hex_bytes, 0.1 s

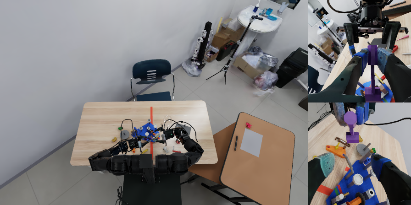R -17 1164 419, -97 19 -12, -20 -50 84, 49. L -38 1128 391, 95 4 30, 24 51 -83, 12. Camera 1359, -1 85 53, 100 1 0

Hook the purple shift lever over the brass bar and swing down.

8027F68278208107EF783800800800800800800FFF
